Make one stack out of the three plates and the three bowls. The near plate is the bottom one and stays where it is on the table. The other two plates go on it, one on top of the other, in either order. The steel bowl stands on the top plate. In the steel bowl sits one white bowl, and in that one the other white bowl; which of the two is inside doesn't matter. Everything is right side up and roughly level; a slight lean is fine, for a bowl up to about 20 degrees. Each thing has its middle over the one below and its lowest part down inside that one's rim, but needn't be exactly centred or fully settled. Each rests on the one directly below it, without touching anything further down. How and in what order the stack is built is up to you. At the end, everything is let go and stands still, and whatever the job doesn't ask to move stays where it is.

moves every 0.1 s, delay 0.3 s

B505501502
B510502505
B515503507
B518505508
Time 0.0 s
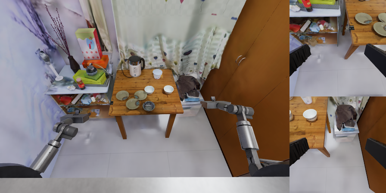C548 R626706414501569572600500499096e628667279 L370718398503566575600497498096e363670260 E500548

B520506509
B521507509
B521507510
B521507510
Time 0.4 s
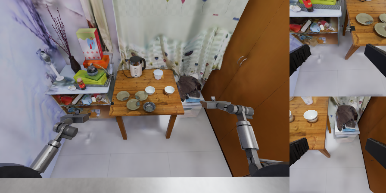C549 R628706415500569572600500500096e632666280 L372718396502566575600497499096e367669258 E500548

B521507510
B521507510
B521507510
B521507510
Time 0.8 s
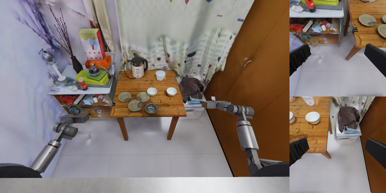C549 R626708412500569572600500500096e630668277 L370720394502566575600497499096e365671256 E500548

B521507510
B520507510
B520507510
B520507510
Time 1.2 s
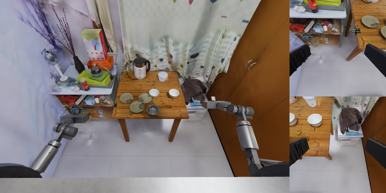C548 R626706423500569572600500501096e630667288 L370719404502566575600497499096e365670265 E500548

B521506510
B521506510
B521506510
B521507510
